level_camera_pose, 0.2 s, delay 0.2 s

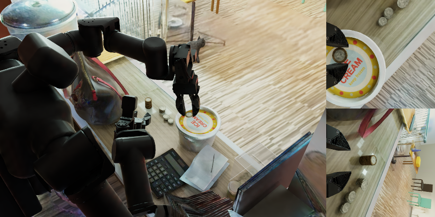R -95 880 914, 20 44 88, 97 0 -22, 39. L 90 794 842, 14 99 -2, 97 -14 -21, 29. Camera 936, 0 68 74, 100 1 0
R476720478520544588597500478039 L522698461514599498597486479029

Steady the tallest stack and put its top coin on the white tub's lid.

R472717469519550585597500478040 L529700452515599498596484479026
